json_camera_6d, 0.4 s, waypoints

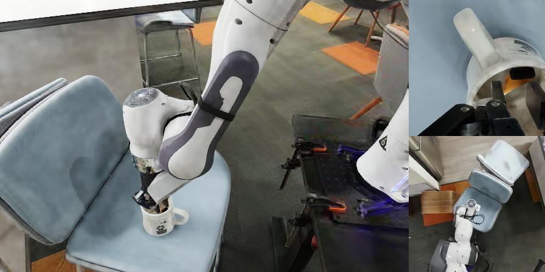R -119 189 750, 1 78 63, -74 43 -51, 25. Camera 750, 4 -74 -68
{"arm": {"position": [-0.119, 0.189, 0.750], "rotation": [0.671, 0.461, -0.581, -0.742, 0.431, -0.514], "gripper": 0.025}}

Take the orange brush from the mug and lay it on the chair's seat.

{"arm": {"position": [-0.118, 0.202, 0.757], "rotation": [0.670, 0.463, -0.581, -0.742, 0.430, -0.513], "gripper": 0.026}}
